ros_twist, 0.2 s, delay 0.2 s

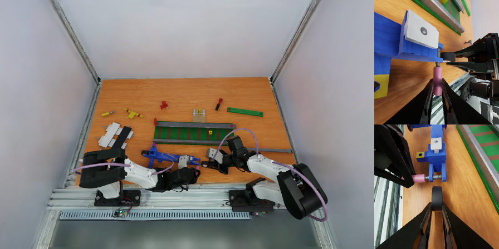R 153 -122 29, 9 71 -70, 98 -18 -5, 16. L 109 -56 38, 42 -65 -63, -11 -72 68, 13. Camera -173 -9 944, 52 0 -85, 0 -100 0

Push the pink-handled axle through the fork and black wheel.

right_twist: {linear: {x: -0.004, y: 0.002, z: 0.000}, angular: {x: -0.02, y: 0.01, z: -0.01}}
right_gripper: {position: 0.000}
left_twist: {linear: {x: -0.020, y: 0.000, z: 0.000}, angular: {x: -0.01, y: 0.01, z: -0.04}}
left_gripper: {position: 0.000}
